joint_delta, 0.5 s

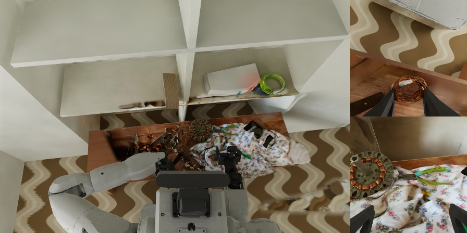R joints 31 -3 -2 125 -5 -27 1, 442 -234 115, 92 3 -40, 1 -100 -4, 89. L joints 35 48 -75 -120 -36 1 84, 311 89 53, -13 -6 -99, -38 92 0, 32. Camera 37 50 1335, 44 -1 -90, 0 -100 1

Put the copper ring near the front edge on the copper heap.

R502500499499499502501500 L504501502503499504502488
